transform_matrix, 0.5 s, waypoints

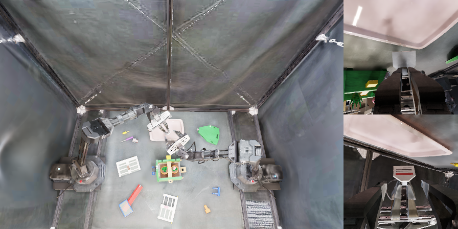R 215 -11 91, 74 45 -50, -60 78 -18, 53. L 236 7 94, -32 -45 -83, 60 -78 19, 7. Camera -208 8 1243, 44 -2 -90, 0 -100 3
right matrix: -0.307 -0.598 0.740 0.215 -0.432 0.781 0.451 -0.011 -0.848 -0.181 -0.498 0.091; gripper: 0.053
left matrix: 0.732 0.601 -0.321 0.236 0.439 -0.777 -0.451 0.007 -0.520 0.190 -0.833 0.094; gripper: 0.007

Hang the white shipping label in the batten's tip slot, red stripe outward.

right matrix: -0.301 -0.605 0.737 0.231 -0.442 0.773 0.454 -0.003 -0.845 -0.189 -0.500 0.073
left matrix: 0.737 0.593 -0.325 0.236 0.434 -0.784 -0.445 0.007 -0.518 0.186 -0.835 0.094; gripper: 0.000
